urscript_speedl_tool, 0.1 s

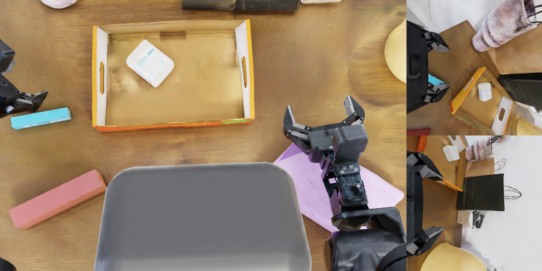R 213 933 277, -17 27 95, 99 0 17, 107. L -347 967 322, 36 79 50, 74 9 -67, 82. Camera 1082, 0 98 21, 100 0 0

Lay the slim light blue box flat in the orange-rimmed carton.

speedl(in_tool([0.000, 0.000, 0.000, 0.00, 0.00, 0.00]), a=5) # right
rq_move(0) # right
speedl(in_tool([-0.041, 0.033, 0.001, -0.33, -0.34, 0.51]), a=5) # left
rq_move(84) # left
